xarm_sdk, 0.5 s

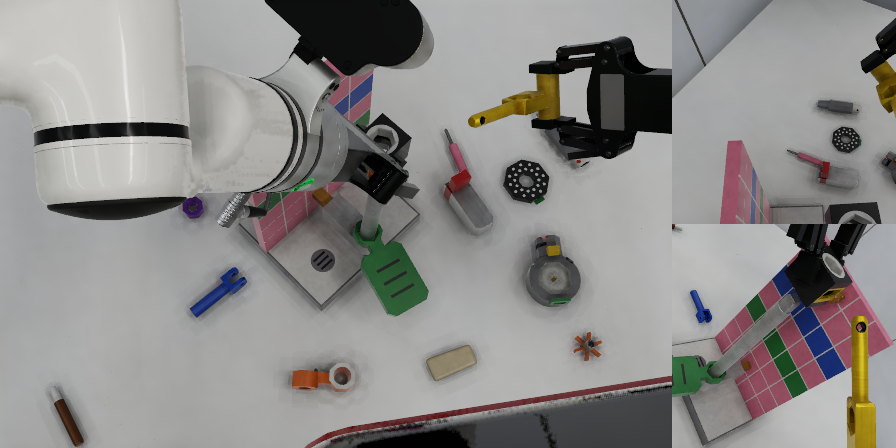R 398 -170 259, 50 61 -62, 77 0 64, 38. L 359 -15 284, 32 -40 -86, -80 -60 -2, 30. Camera 100 55 831, 35 -6 -93, -16 -99 0
right.set_servo_cartesian([398.5, -169.7, 259.1, 134.1, -27.8, 115.9])
right.set_gripper_position(517)
left.set_servo_cartesian([359.0, -14.7, 284.0, -178.8, -30.6, -53.6])
left.set_gripper_position(410)

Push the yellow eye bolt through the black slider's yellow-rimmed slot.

right.set_servo_cartesian([422.7, -163.9, 271.1, 117.3, -22.0, 125.7])
right.set_gripper_position(0)
left.set_servo_cartesian([359.0, -14.8, 284.1, -178.9, -30.6, -53.6])
left.set_gripper_position(0)
